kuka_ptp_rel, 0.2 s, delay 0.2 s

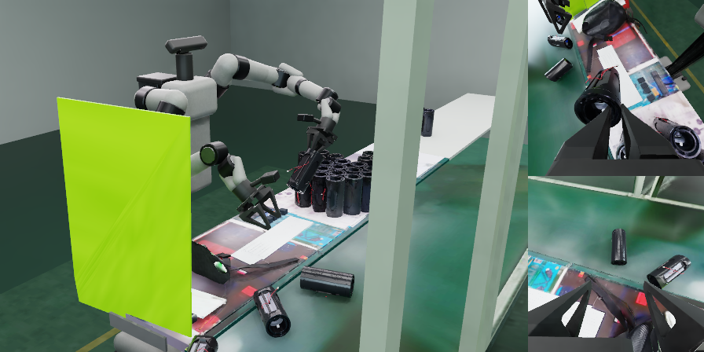R joints -3 33 13 -129 31 76 -12, 531 -267 182, 70 19 -69, 25 -97 -1, 82. L joints -47 64 -41 -108 21 -7 -76, 430 121 253, -13 -64 -76, -89 41 -19, 16. Camera 1313 -1445 828, -53 77 -34, 82 57 0

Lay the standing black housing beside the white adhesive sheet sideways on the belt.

R: PTP_REL {A1 0.09, A2 -0.03, A3 0.00, A4 -0.10, A5 0.05, A6 0.05, A7 0.02}
R: GRIP(83.3)
L: PTP_REL {A1 0.19, A2 -0.17, A3 0.24, A4 0.30, A5 0.12, A6 -0.44, A7 -0.21}
L: GRIP(0.0)
